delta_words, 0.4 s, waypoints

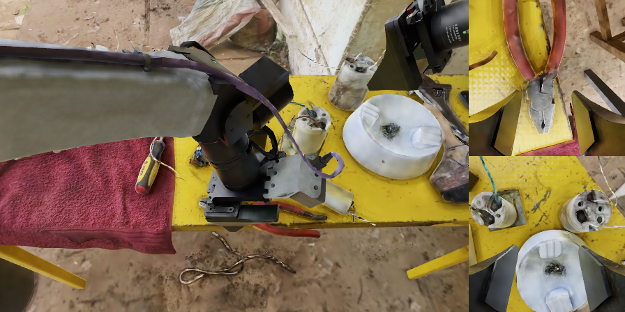R 252 328 383, -55 71 44, 63 1 77, 71. L 20 456 191, 36 91 -18, -23 -10 -97, 60. Camera 479, 2 84 54, 100 -3 0

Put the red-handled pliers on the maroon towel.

R right 0 tipaway 0 open 1 L right 4 down 4 away 4 tipaway 2 ccw 1 tipright 2 open 1
